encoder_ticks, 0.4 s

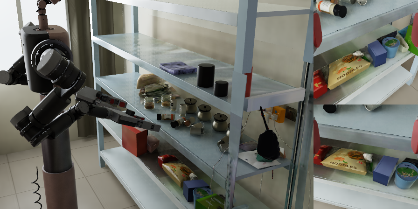R joints -134 108 -151 112 -81 -40 -139, 456 -116 139, 86 26 -43, 27 -96 -3, 106. L joints -40 -82 122 -134 -8 16 29, 408 178 131, 77 -56 -30, -59 -81 -3, 105. Torso joints 233. Base. Camera -211 -1687 869, 38 86 -34, 91 -41 0
527,3271,336,3319,1122,1588,463,106,1591,1116,3436,527,1951,2225,2375,105,233,0,0,2048

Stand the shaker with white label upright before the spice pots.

527,3271,336,3319,1122,1589,464,106,1591,1116,3437,527,1951,2225,2375,105,233,10,-4,2048
